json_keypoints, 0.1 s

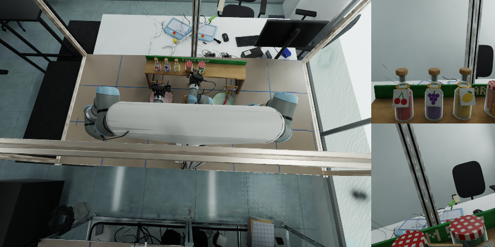R 592 -21 341, 98 -8 -20, -13 -95 -27, 43. L 475 242 358, 97 -7 -21, -7 -100 0, 87. Camera -233 23 1540, 29 2 -96, 4 -100 -1
{"right": {"points": [474.8, -11.8, 364.8, 596.1, 8.7, 349.1, 587.8, -51.4, 332.4]}, "left": {"points": [358.4, 250.1, 383.8, 471.8, 188.7, 358.5, 479.0, 295.7, 358.0]}}

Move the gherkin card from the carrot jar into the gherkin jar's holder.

{"right": {"points": [491.9, 53.1, 355.0, 612.9, 63.9, 338.7, 604.8, 16.9, 324.2]}, "left": {"points": [358.3, 250.4, 383.4, 471.7, 188.6, 358.4, 479.0, 296.0, 357.9]}}
